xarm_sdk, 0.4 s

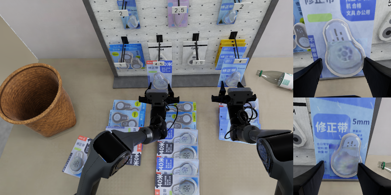R 504 -221 135, 99 4 -14, 4 -100 0, 56. L 496 66 131, 99 1 -14, 1 -100 -2, 69. Camera 4 -2 927, 48 13 -87, 8 -99 -11
right.set_servo_cartesian([504.4, -221.5, 135.1, 179.4, -81.8, 2.8])
right.set_gripper_position(481)
left.set_servo_cartesian([495.8, 66.4, 131.0, -170.0, -82.0, -9.2])
left.set_gripper_position(587)

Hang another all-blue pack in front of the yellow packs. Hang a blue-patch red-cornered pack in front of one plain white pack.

right.set_servo_cartesian([543.2, -220.6, 128.4, 179.3, -84.4, 2.2])
right.set_gripper_position(129)
left.set_servo_cartesian([542.7, 62.2, 123.8, -190.3, -85.5, 13.4])
left.set_gripper_position(234)
